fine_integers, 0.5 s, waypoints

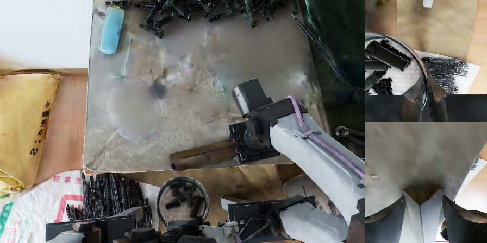R 186 -157 16, -3 -8 -100, -99 -12 4, 51. L -10 -14 3, 4 -50 -86, -100 -6 -1, 5. Camera 102 -4 704, 24 -2 -97, -10 -100 0
18615,-15689,1612,22959,-20294,455,5055,-975,-1375,324,19900,-18735,5427,502

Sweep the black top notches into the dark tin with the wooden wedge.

21427,-17363,2010,23042,-20389,572,967,1484,357,7616,19957,-18844,7072,0
